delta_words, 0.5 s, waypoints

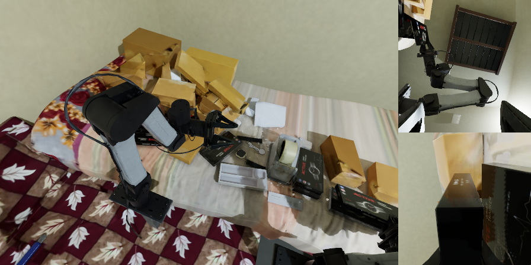R 626 632 160, 49 35 80, -17 94 -31, 19. L 113 473 388, 97 -2 -24, 4 -97 26, 66. Camera 755, 1 77 64, 100 -1 0

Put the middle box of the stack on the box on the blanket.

R right 4 up 1 near 3 cw 1 close 19 L left 1 down 2 near 1 cw 1 open 1
